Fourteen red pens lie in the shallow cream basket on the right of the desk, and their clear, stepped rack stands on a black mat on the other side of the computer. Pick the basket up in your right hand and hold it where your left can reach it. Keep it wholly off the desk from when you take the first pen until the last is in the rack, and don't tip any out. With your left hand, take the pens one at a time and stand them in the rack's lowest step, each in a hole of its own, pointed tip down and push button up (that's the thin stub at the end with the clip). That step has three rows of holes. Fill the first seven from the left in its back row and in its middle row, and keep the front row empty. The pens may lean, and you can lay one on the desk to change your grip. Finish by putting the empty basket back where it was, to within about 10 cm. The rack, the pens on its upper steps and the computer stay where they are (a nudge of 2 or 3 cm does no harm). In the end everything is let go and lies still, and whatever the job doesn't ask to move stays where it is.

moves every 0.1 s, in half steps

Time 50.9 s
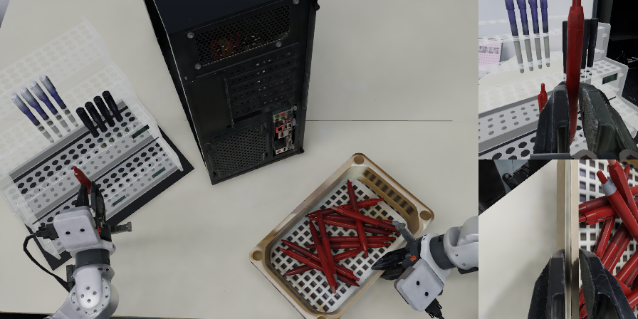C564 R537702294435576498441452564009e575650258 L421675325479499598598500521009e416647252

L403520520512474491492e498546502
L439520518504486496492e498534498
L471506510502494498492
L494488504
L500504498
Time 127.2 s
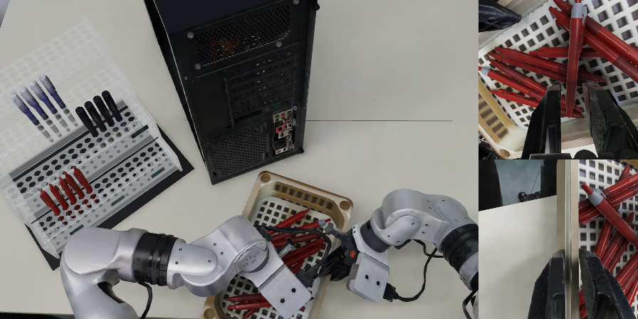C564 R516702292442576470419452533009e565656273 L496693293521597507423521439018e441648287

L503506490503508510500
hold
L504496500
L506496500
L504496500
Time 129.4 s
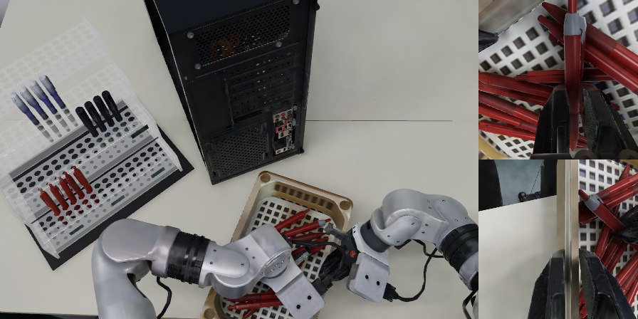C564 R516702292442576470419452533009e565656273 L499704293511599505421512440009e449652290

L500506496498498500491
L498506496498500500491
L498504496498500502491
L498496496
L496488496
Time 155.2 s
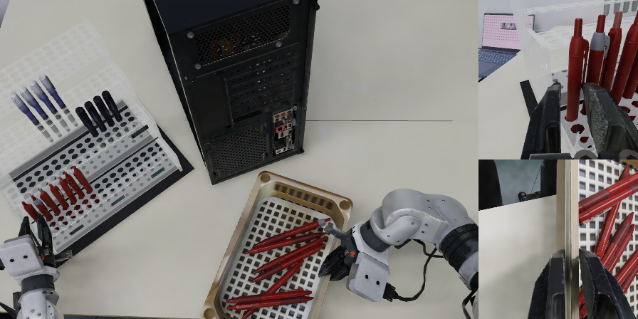C564 R516702292442576470419451533009e565656273 L393694318472508596596506527018e416664240

hold
hold
hold
L525500481500508500500
L548498463500516502500
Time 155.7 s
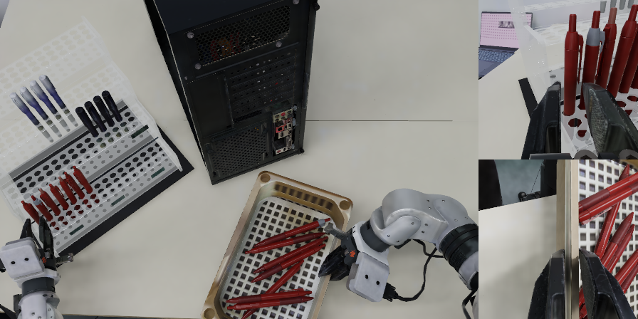C564 R516702292442576470419452533009e565656273 L395695316474510596597506525018e416663240

L593494488500536504500
L628494525502554506500
L649502547498566508500
L653514549493570510500
L655520547485570513500
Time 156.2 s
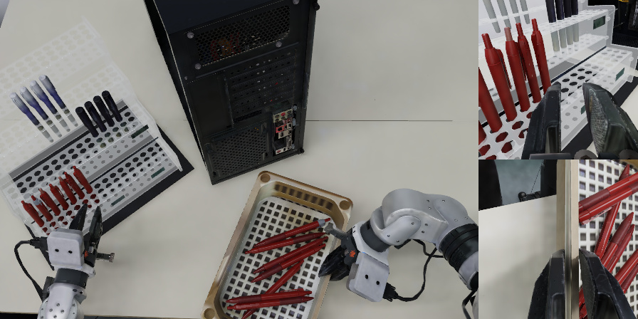C564 R516702292442576470419452533009e565656273 L422694323515509598598512484018e416662243

L655520543481570513500
L652516533475568516500
L648512525473566518500
L643510510467562520500
L636502502465560522500
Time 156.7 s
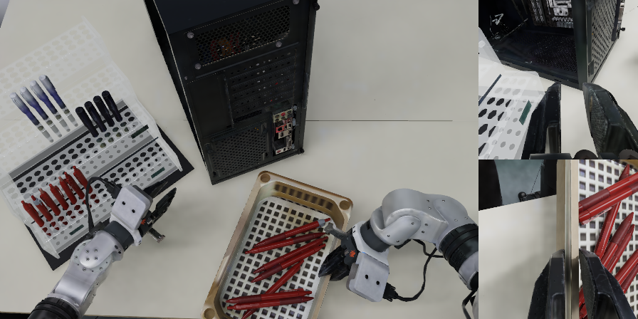C564 R516702292442576470419452533009e565656273 L455694331559529575575515435018e418662255

L631504486460556528500
L627496480460554532500
L618492471456548539500
L610496463454542543500
L598498460455532551500
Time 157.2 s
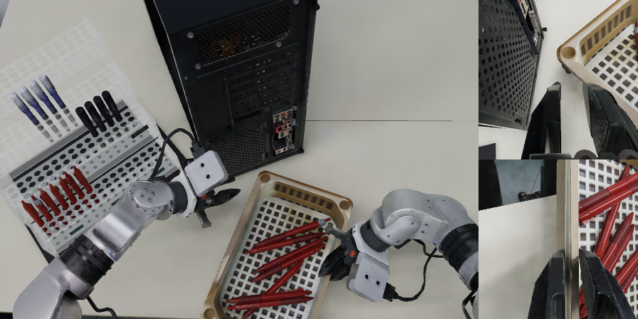C564 R516702292442576470419452533009e565656273 L484690327569563536540507409018e427656273

L586506457453526557500
L574510464460516562500
L564520468462508566500e641450574
L556532469468498568500
L553532475478492567500
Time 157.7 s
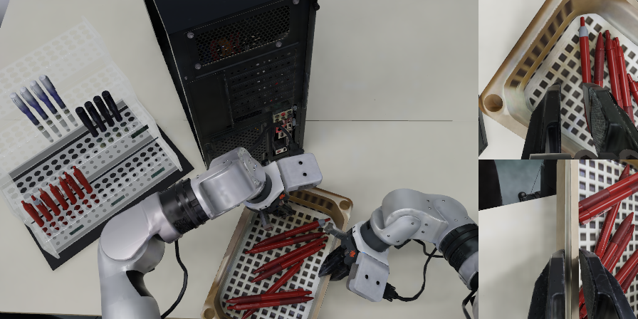C564 R516702292442576470419452533009e565656273 L504693317535594503525494403018e455647291

L537530482487486559500
L529522490497486550500
L508510504504488530500
L502500508505496516500
L493492514506496506500
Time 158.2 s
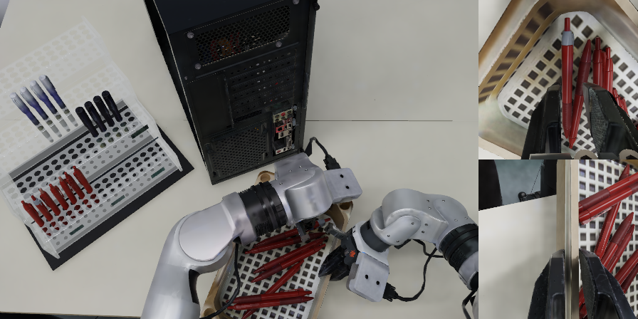C564 R516702292442576470419452533009e565656273 L509698314510600499533495406018e476644290

L499490512508500504500
L502490508506502502500
L504490506506502502500
L502492506
L500496504
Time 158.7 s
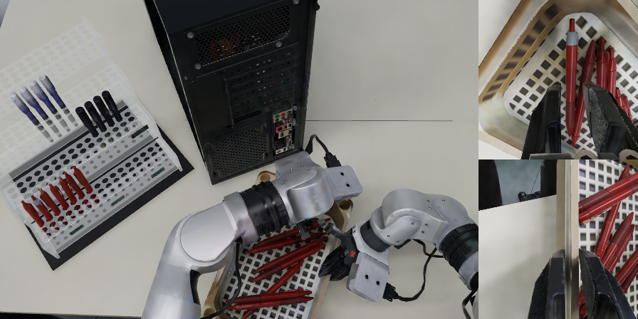C564 R516702292442576470419452533009e565656273 L509697315509600500533497406018e477643289

hold
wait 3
L500506500496500502500
L500514500490500505500
L498520502488500507500
L492524506490498507500
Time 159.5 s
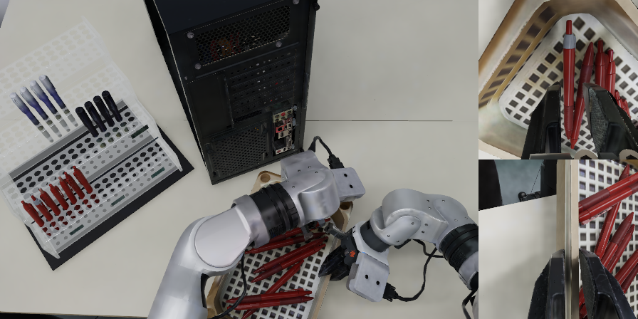C564 R516702292442576470419452533009e565656273 L510699314506600496532495405018e480644288

L490526507494498504500
L494528502494498502500
L494536500
L496540500
L496532502
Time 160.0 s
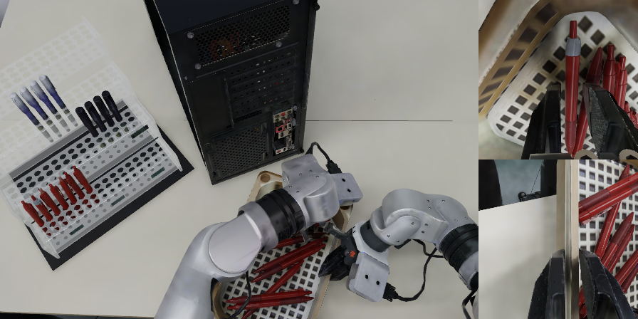C564 R516702292442576470419452533009e565656273 L510705314505600493532491406017e482648287

L496522502
L498514502
L496512500
R498496500 L494510502500498502483
R498496500 L494510500500500502483
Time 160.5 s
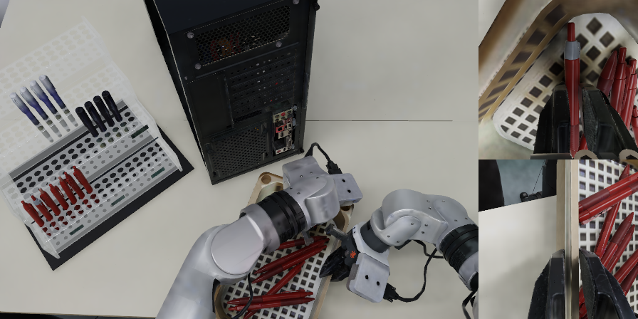C564 R516702291443576470419452533009e565656273 L510707315505600495533493406009e483649287

R498496500 L496510496498500502492
R498496500 L496510496498500502492
R498496502 L496508496498498502492
R498496502 L496498496
R498496502 L496490496
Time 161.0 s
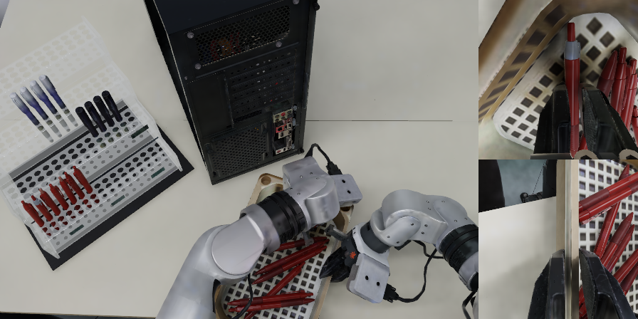C564 R516702291443576469419452533009e565656273 L510707315505600494532493406009e483649287

R498496502 L496474498
L498458498
R504502500 L500446498
R506508498 L500440498
R506508498 L500460498
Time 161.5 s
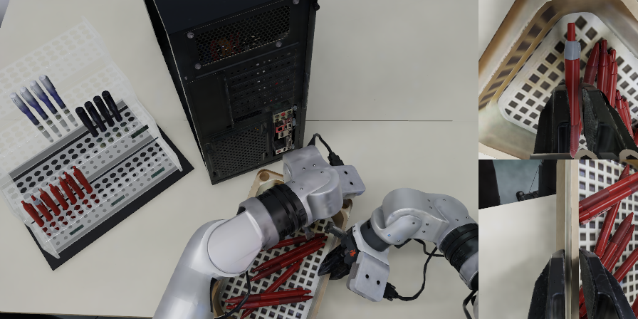C564 R516701292442576471419450532009e565656273 L509698315504600494532493406009e483643287

R504506498 L498482498
R502506498 L498494500
R500504498 L500494502
L500494502
L500494504
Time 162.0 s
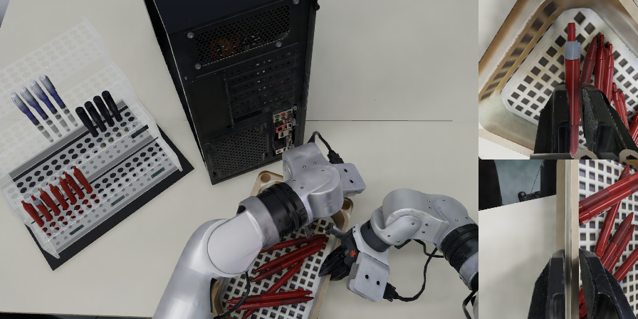C564 R516702292442576470419451533009e565656273 L509696314504600494533493406009e483642287

L500496502
hold
hold
hold
L511482515507506488492
L522466529515512475492
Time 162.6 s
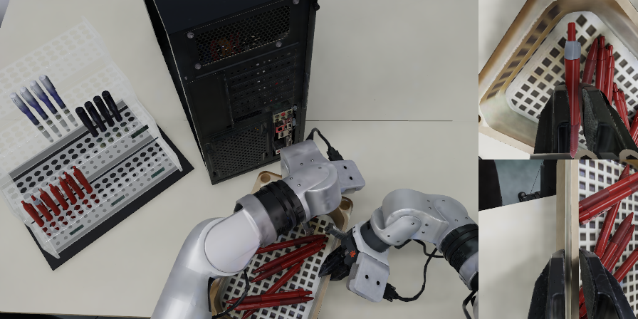C564 R516702292442576470419451533009e565656273 L509694316507600496532494405009e481641287

L539442544526518460492
L555430549531522452492
L565422550537520444492
L569420550538518438492
L567430544536508434492
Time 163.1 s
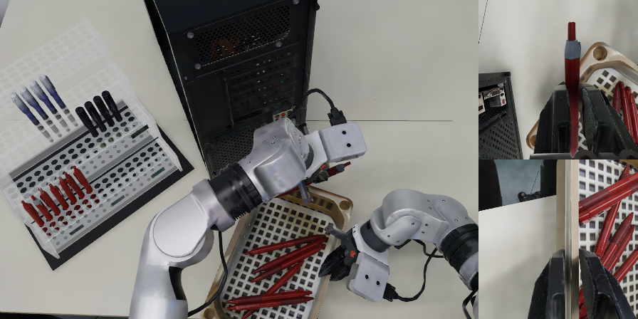C564 R516702292442576470419451533009e565656273 L518681329543588518524509403009e469640290

L568436540534504432492
L558442539530494430492
L548446537528488428492
L528450534526480426492
L514450533524476426492
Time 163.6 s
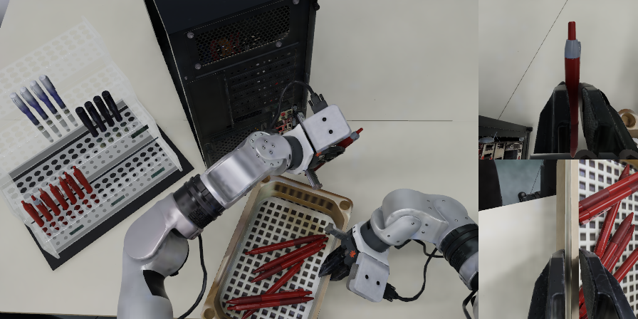C564 R516702292442576470419451533009e565656273 L524676339574555540540512409008e457654290

L481448525526472430492
L463444514530468432492
L420444495535462440492
L396438476539460446492
L372438461536456460492
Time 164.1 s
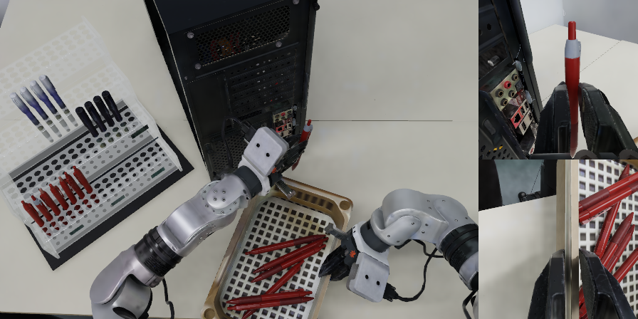C564 R516702292442576470419452533009e565656273 L507675341570516569569505428008e440673278

L365444456532454470492e426550400
L361446452527452480492e434532398
L353460455521448489492
L349460459520444493492
L349464461518444493492
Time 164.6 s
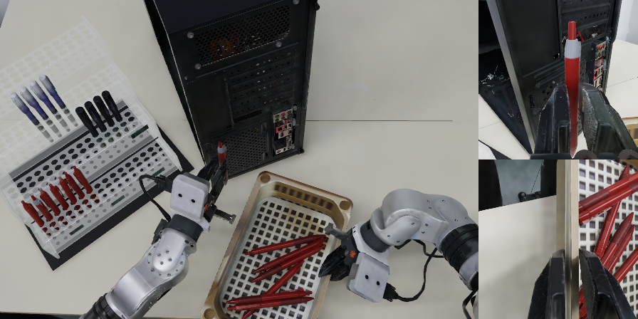C564 R516702292442576470419452533009e565656273 L473673332538503593592505462008e426679255

L348468463516442495492
L344474465512442497492
L344476465514442495492
L342480465514442495492
L344486473514446495492
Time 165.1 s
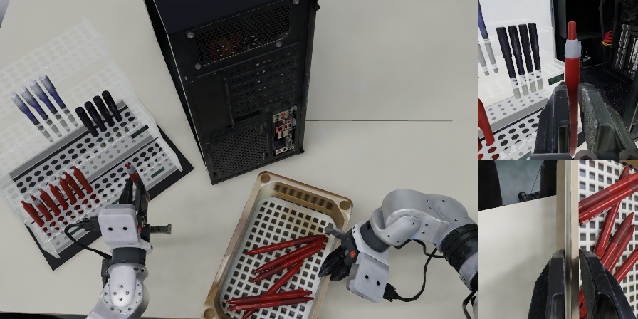C564 R516702292442576470419452533009e565656273 L439674325494500600600503506008e421676238

L345494481512448497492
L374504503510464499492e513520489
L401510524506478502492e513522513
L443506519504490504492
L472500504502494504492
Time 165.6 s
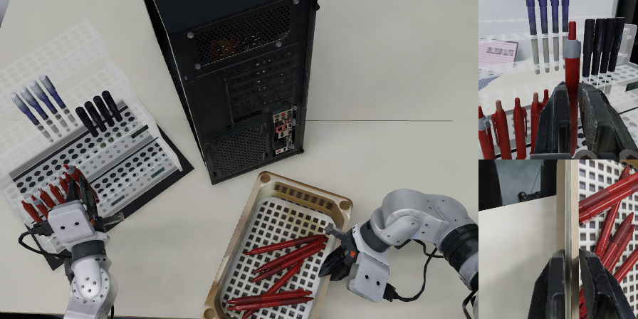C564 R516702292442576470419452533009e565656273 L417677328473497596596500527008e423679237

L492494492
L498490494
L498488494
L498488494
L500492494
L500496496
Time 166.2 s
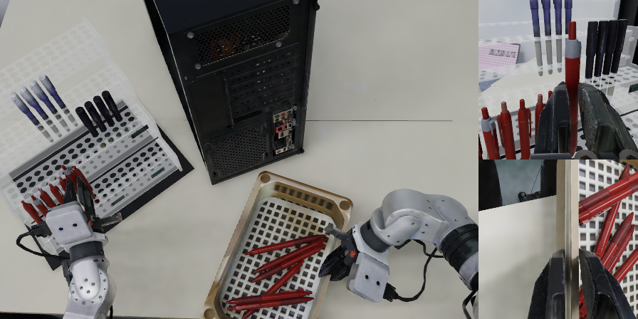C564 R516702292442576470419452533009e565656273 L416676327472496596596501528008e423679237

hold
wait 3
L494500504
L490500509500498500492
L488502509
L490504509
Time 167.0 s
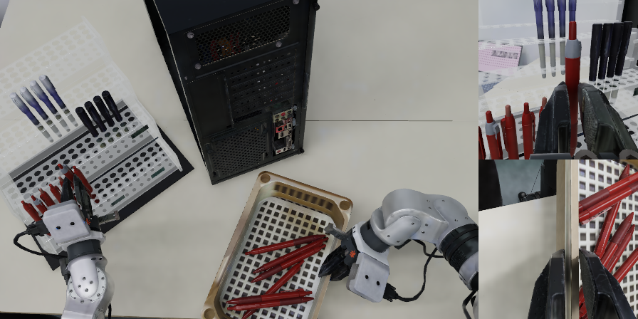C564 R516702292442576470419452533009e565656273 L415676328471495596596501529008e423680237

L490506509
L494510508
L498516506
L500516504
L502516504
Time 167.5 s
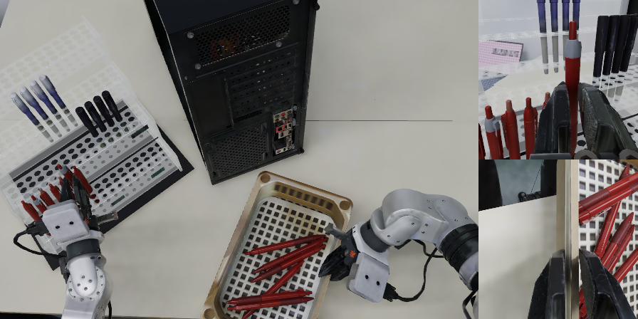C564 R516702292442576470419452533009e565656273 L414679329471495595596501530008e424681238

L502516504
L502516504
L502516504
L502516504
L502516504
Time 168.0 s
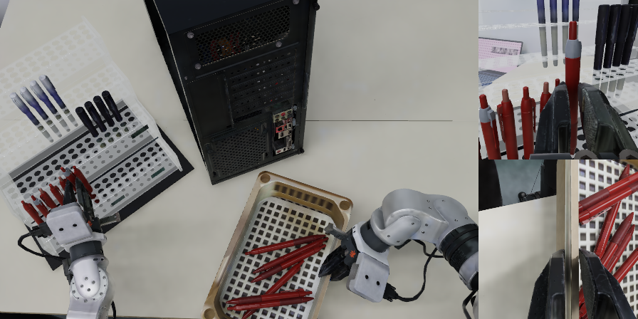C564 R516702292442576470419452533009e565656273 L414681329471495595596501529008e425682238

L502516506
L502520506496500500492
L504522506494500500492
L504520506492500500492
L504520508490502501492
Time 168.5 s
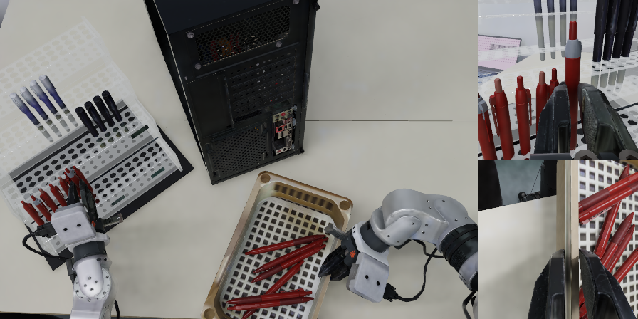C564 R516702292442576470419452533009e565656273 L414685330471497596596502529008e426683239

L502518508490502503492
L502518508492500502492
L502520508492500500492
L502518506492500500492
L502520506490500501492
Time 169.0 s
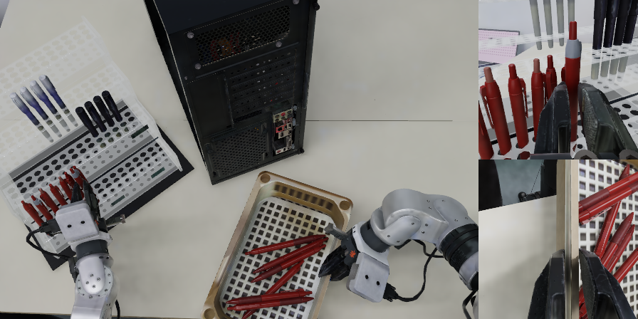C564 R516702292442576470419452533009e565656273 L415688331471502596596505529008e426683240

L502520506490500503492
L502518506490500503492
L502516504494502502492
L502516502
L502514502
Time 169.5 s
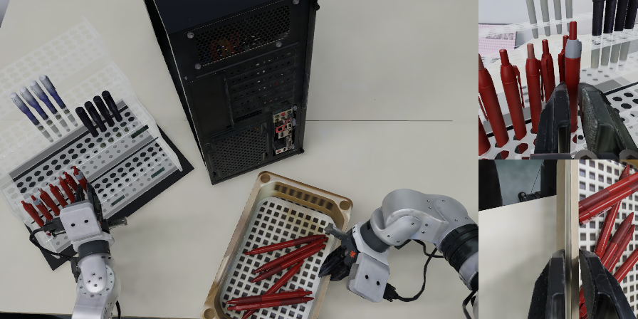C564 R516702292442576470419452533009e565656273 L415691331472505596596507528008e426683240

L500510502
L500506504
L500504502
L502504502
L502504502
L502504502
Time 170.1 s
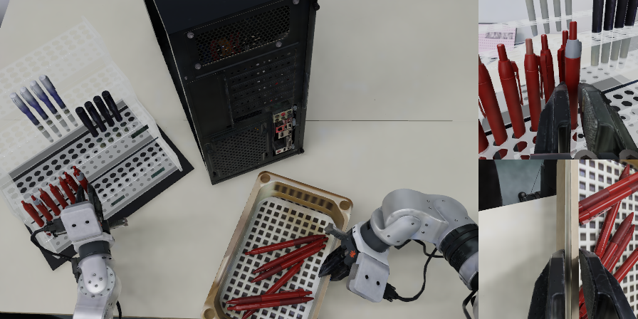C564 R516702292442576470419452533009e565656273 L415692331472505596596507528008e426683240

hold
hold
hold
hold
L500500500498500500514
L500500500498500500510
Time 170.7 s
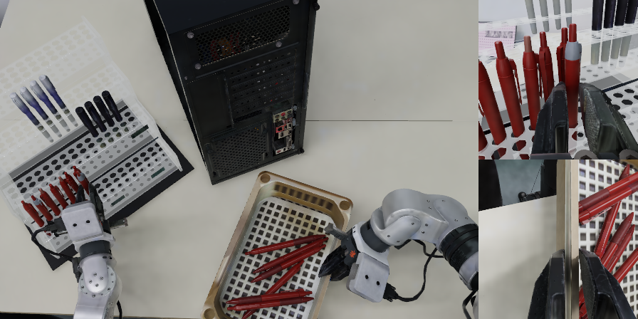C564 R516702292442576470419452533009e565656273 L415693331472506596596508528014e426683241

L500498500500500500506
hold
hold
hold
L521494477501504510500
L541488455501510520500
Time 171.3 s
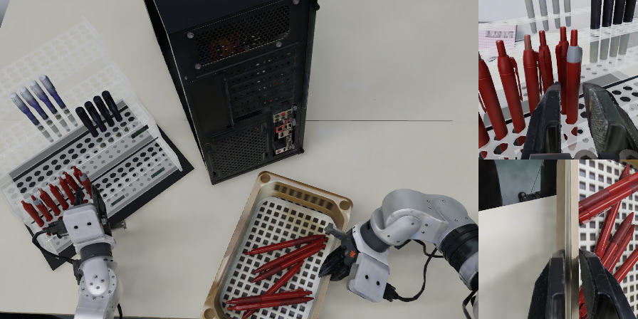C564 R516702292442576470419452533009e565656273 L416692329472506596596510527018e426683240

L568484468504520540500
L586480495507530554500
L591486511512534565500
L593490515512536569500
L593494513516536569500
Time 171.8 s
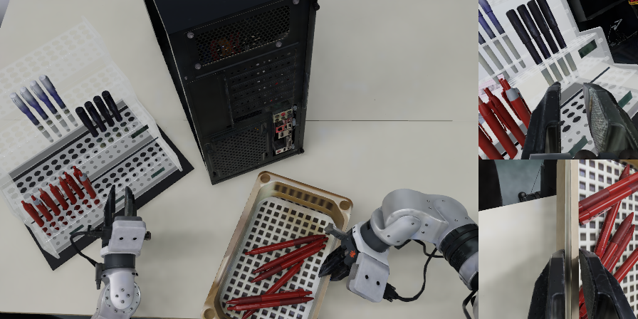C564 R516702292442576470419452533009e565656273 L434688329495491599587548509018e425681239

L591500511518538567500
L589502507520540565500
L587502507522540563500
L582504503522540563500
L578506501522542561500
